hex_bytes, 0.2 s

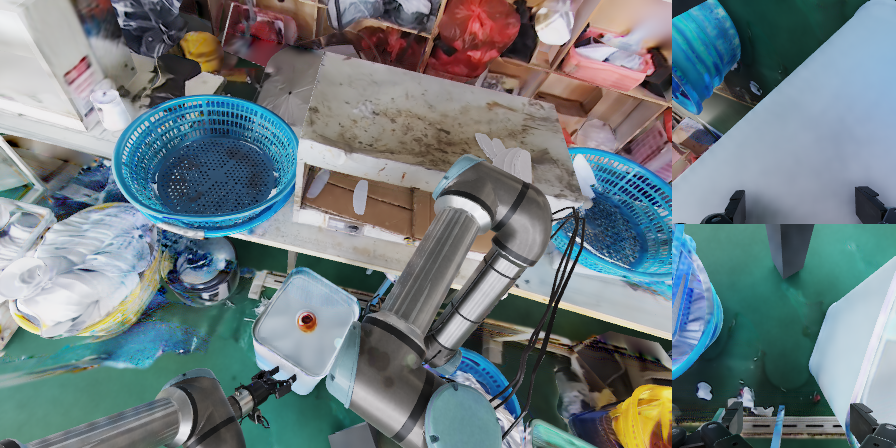R 310 1113 355, 1 100 0, -98 1 19, 87. L 4 1333 230, 71 43 56, -68 62 39, 88. Camera 1703, 11 83 55, 99 -13 0

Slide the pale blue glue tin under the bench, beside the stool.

8008008008008008000007C67D08777FA7D47DD000
